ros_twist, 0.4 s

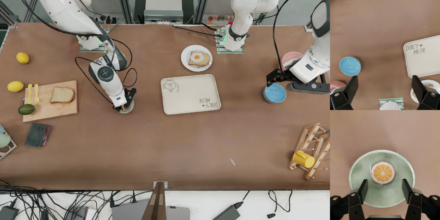R 510 -238 64, 1 -1 -100, 94 -35 1, 66. L 568 488 423, -4 3 -100, -13 -99 -3, 88. Camera 884 8 1035, -33 1 -95, 0 100 1

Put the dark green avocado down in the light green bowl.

right_twist: {linear: {x: 0.006, y: -0.081, z: 0.100}, angular: {x: 0.00, y: 0.00, z: 0.09}}
right_gripper: {position: 0.088}
left_twist: {linear: {x: 0.000, y: 0.000, z: 0.000}, angular: {x: 0.00, y: 0.00, z: 0.00}}
left_gripper: {position: 0.088}
